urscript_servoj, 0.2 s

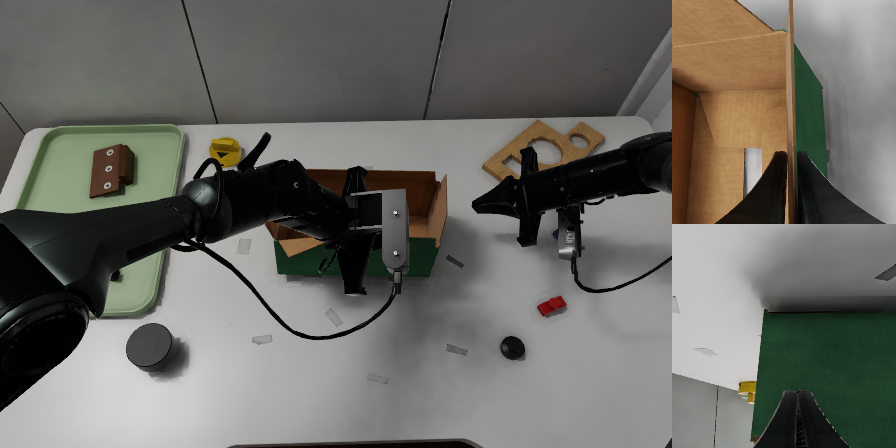R joints -15 124 -75 57 63 54, 411 -234 81, 18 74 -65, -97 24 1, 0. L joints -41 116 -78 -42 29 90, 328 -78 121, 18 -61 -78, -96 5 -26, 3. Camera -1 -2 698, 53 -1 -85, -2 -100 0
servoj([-0.2602, 2.1723, -1.3081, 1.0025, 1.1074, 0.9489]) # right
rq_move(255) # right
servoj([-0.7097, 2.0193, -1.3578, -0.7415, 0.4976, 1.5738]) # left
rq_move(248) # left

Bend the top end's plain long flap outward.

servoj([-0.2592, 2.1723, -1.3081, 1.0025, 1.1075, 0.9477]) # right
rq_move(254) # right
servoj([-0.7076, 2.0465, -1.2949, -0.7937, 0.4715, 1.6445]) # left
rq_move(255) # left
